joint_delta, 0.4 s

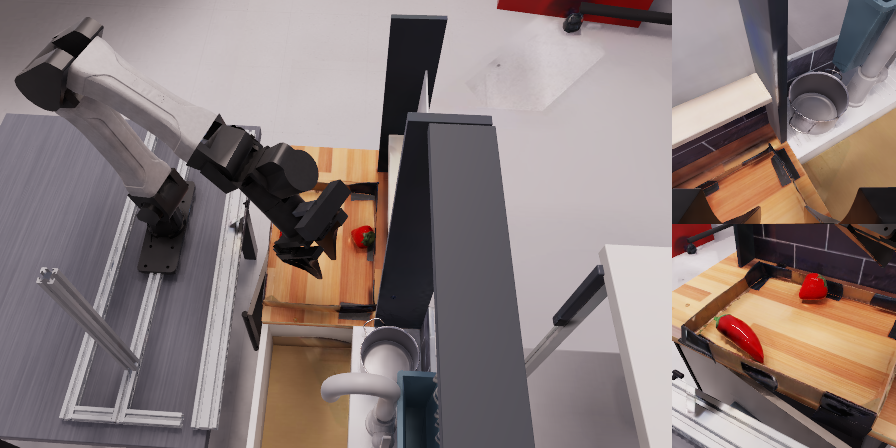R joints -18 69 40 -13 8 8, 300 -114 114, 66 -35 -67, -49 -87 -2, 38. Camera 341 -543 934, -2 53 -85, 100 6 1

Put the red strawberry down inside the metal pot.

R580458458495449441499
